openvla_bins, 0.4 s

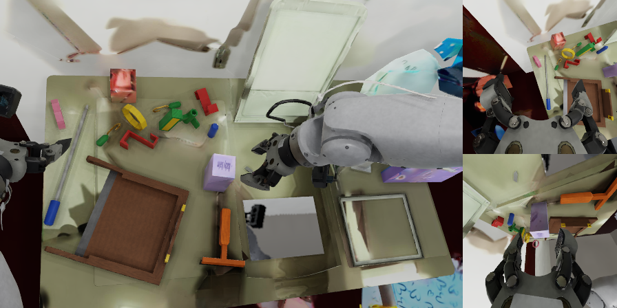R 44 28 813, -56 27 78, -18 88 -43, 68. L -334 -38 654, -1 -51 86, 96 24 15, 121. Camera 866, 24 -36 -90

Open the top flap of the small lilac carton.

116 123 123 136 119 116 145 128 128 128 128 128 128 255
